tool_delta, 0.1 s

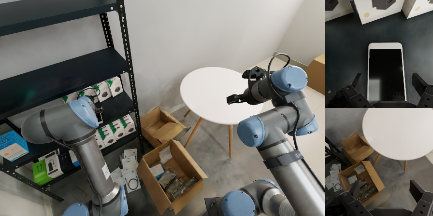R 347 552 515, -2 86 52, 100 0 5, 88. L -515 960 774, -18 89 42, 91 -1 41, 87. Camera 1759, -1 75 66, 100 1 0

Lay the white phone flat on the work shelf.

L497500496500501500501
